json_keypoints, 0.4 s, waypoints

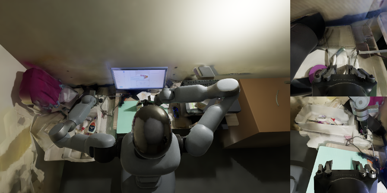R 335 68 297, 5 67 -74, 99 8 14, 55. L 558 426 52, 49 -6 -87, -12 -99 0, 27. Camera -149 26 1406, 47 -2 -88, -4 -100 0
{"right": {"points": [329.7, -12.5, 385.5, 298.4, 65.4, 291.9, 372.5, 71.5, 302.3]}, "left": {"points": [498.8, 433.8, 156.1, 555.0, 403.1, 52.0, 560.7, 449.4, 51.9]}}

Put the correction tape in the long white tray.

{"right": {"points": [329.7, -12.4, 385.6, 297.7, 65.4, 291.9, 373.0, 71.6, 302.4]}, "left": {"points": [463.0, 452.6, 249.9, 520.1, 429.5, 145.8, 523.9, 459.9, 145.7]}}
